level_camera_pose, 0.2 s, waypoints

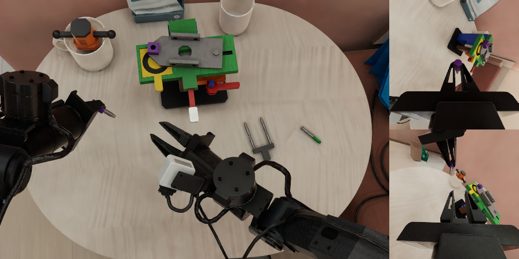R -53 694 180, -73 22 65, 48 -52 71, 21. L -169 698 227, 38 75 55, 55 -66 51, 13. Camera 910, 0 97 26, 100 0 0
R487674295427522565548448571021 L458675307538575555555434551013

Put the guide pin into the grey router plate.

R503672297428523565553458574021 L462671312532570564570437534000
